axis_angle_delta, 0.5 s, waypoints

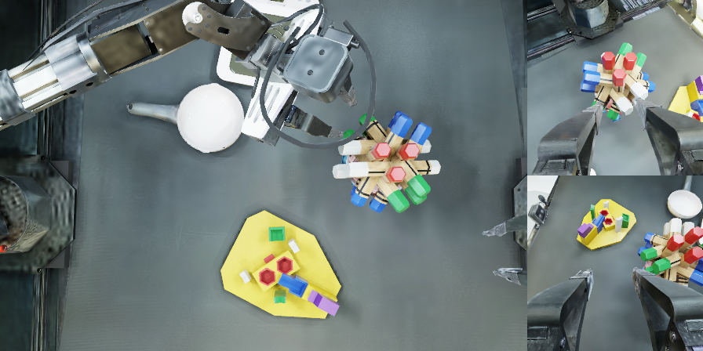R -40 -237 289, -13 77 -62, 98 18 1, 37. L 118 -64 274, -36 -71 -60, -90 44 1, 31. Camera 7 -5 863, 7 6 -100, 0 -100 -6

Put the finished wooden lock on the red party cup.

done
